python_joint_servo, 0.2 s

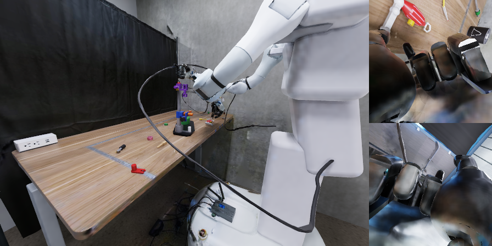R joints -25 -22 -9 -78 31 -1 60, 576 -36 440, -46 88 14, -88 -47 5, 28, tips -23 -142 244, -21 -180 244, -5 -143 145, 21 -137 143, 37 -147 131. L joints 17 20 63 -102 99 -58 -8, 366 -184 68, 47 -13 -87, -21 -98 4, 26, tips -43 148 230, -42 184 228, -20 155 132, 0 156 130, 15 166 116. Camera 20 779 294, 52 -82 -26, -84 -54 0
right.servo_j([-0.434, -0.376, -0.157, -1.356, 0.550, -0.014, 1.049])
right.gripper.move(0.028)
right.move_thumb(-0.023, -0.142, 0.244)
right.move_index(-0.021, -0.180, 0.244)
right.move_middle(-0.005, -0.143, 0.145)
right.move_ring(0.021, -0.137, 0.143)
right.move_little(0.037, -0.147, 0.131)
left.servo_j([0.294, 0.341, 1.098, -1.785, 1.729, -1.008, -0.136])
left.gripper.move(0.026)
left.move_thumb(-0.043, 0.148, 0.230)
left.move_index(-0.042, 0.184, 0.228)
left.move_middle(-0.020, 0.155, 0.132)
left.move_ring(0.000, 0.156, 0.130)
left.move_little(0.015, 0.166, 0.116)

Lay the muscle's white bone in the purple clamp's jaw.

right.gripper.move(0.030)
right.move_middle(-0.005, -0.142, 0.145)
right.move_ring(0.021, -0.138, 0.143)
left.servo_j([0.273, 0.319, 1.116, -1.764, 1.751, -1.012, -0.135])
left.gripper.move(0.028)
left.move_thumb(-0.042, 0.149, 0.230)
